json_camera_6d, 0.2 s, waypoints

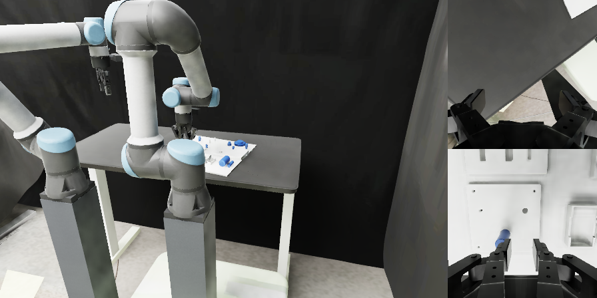R -182 -27 1376, 1 92 38, 91 15 -39, 26. L -529 -258 1304, 0 91 41, 56 34 -75, 85. Camera 585, -1 -92 -38
{"right": {"position": [-0.182, -0.027, 1.376], "rotation": [0.421, -0.348, 0.837, 0.907, 0.153, -0.393], "gripper": 0.026}, "left": {"position": [-0.529, -0.258, 1.304], "rotation": [0.827, -0.227, 0.514, 0.562, 0.338, -0.755], "gripper": 0.085}}

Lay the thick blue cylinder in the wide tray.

{"right": {"position": [-0.158, -0.026, 1.367], "rotation": [0.421, -0.349, 0.837, 0.907, 0.152, -0.393], "gripper": 0.047}, "left": {"position": [-0.529, -0.258, 1.304], "rotation": [0.827, -0.227, 0.514, 0.562, 0.338, -0.755], "gripper": 0.085}}
